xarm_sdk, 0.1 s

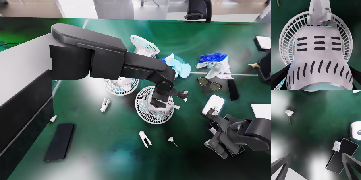R 303 -272 135, 15 15 -98, 70 -71 0, 99. L 478 -77 104, 1 2 -100, -96 29 0, 87. Base. Camera 215 28 633, 51 2 -86, 1 -100 -1
right.set_servo_cartesian([303.2, -271.7, 135.0, -179.9, -11.9, 44.8])
right.set_gripper_position(843)
left.set_servo_cartesian([478.0, -76.6, 103.7, -179.9, 0.9, -107.0])
left.set_gripper_position(744)
base.move(0.0, 0.0, 0.0)

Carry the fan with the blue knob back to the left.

right.set_servo_cartesian([303.5, -271.6, 134.8, -179.9, -11.9, 44.8])
right.set_gripper_position(848)
left.set_servo_cartesian([472.7, -76.4, 107.4, -180.5, 1.6, -106.9])
left.set_gripper_position(397)
